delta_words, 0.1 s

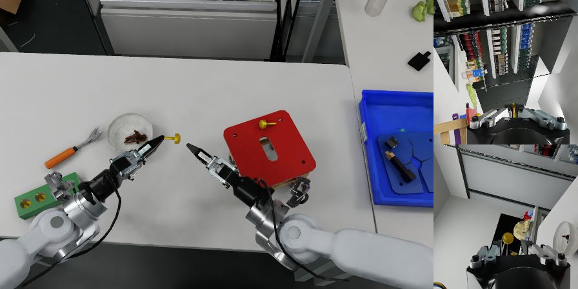R -51 671 331, -79 -8 61, 10 96 26, 34. L -119 664 352, 76 -18 62, -1 -97 -26, 5. Camera 896, 0 89 45, 100 0 0

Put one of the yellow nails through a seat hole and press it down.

R left 6 up 1 near 4 tipnear 1 tipleft 4 open 4 L right 1 up 3 tipaway 0 close 5
